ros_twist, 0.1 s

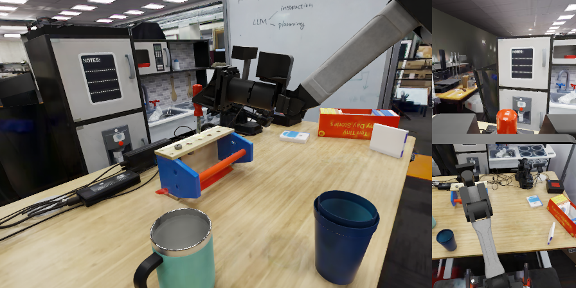R 666 148 231, 96 21 17, 21 -98 -1, 21. Camera 238 587 342, 61 -71 -36, -77 -64 -5

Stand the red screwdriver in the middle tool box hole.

twist: {linear: {x: -0.001, y: 0.005, z: -0.035}, angular: {x: 0.00, y: 0.00, z: 0.00}}
gripper: {position: 0.000}
